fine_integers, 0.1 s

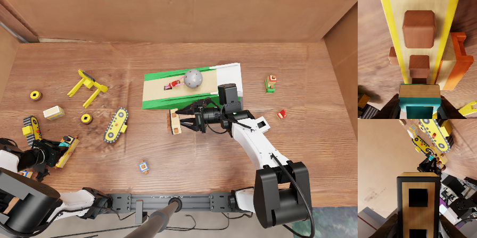R 287 -35 189, 2 97 -24, -68 -16 -71, 31. L 212 428 60, 45 -23 -86, 45 89 0, 31. Camera 53 -33 850, 33 0 -95, -1 -100 0
28693,-3541,18937,-17104,6903,5159,3127,21244,42809,6043,6064,25470,-1683,3085

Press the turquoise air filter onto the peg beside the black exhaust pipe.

28687,-3534,18914,-17117,6916,5179,0,20968,42751,5658,6067,25575,-1728,0
